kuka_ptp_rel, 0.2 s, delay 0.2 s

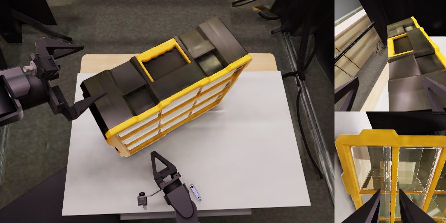R joints -68 28 107 -79 16 -31 -27, 457 44 105, 8 100 1, -1 -1 100, 27. L joints 92 -55 -82 137 38 62 -81, 426 223 375, 94 1 -35, -11 -94 -31, 99. Camera 412 -41 776, 22 25 -94, 82 -58 4

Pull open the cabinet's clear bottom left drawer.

R: PTP_REL {A1 -0.08, A2 0.04, A3 0.15, A4 -0.12, A5 -0.03, A6 -0.04, A7 0.09}
R: GRIP(27.6)
